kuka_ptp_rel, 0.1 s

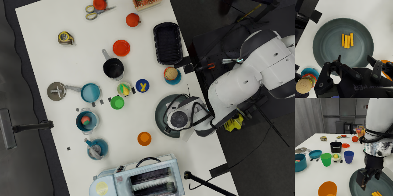R joints 3 18 10 -141 0 159 67, 456 121 78, -3 4 -100, 80 60 0, 89. Camera 586 53 1369, -3 -8 -100, -95 32 0

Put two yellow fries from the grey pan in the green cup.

PTP_REL {A1 0.06, A2 0.60, A3 -0.26, A4 -0.71, A5 -0.02, A6 1.29, A7 0.94}
GRIP(48.7)
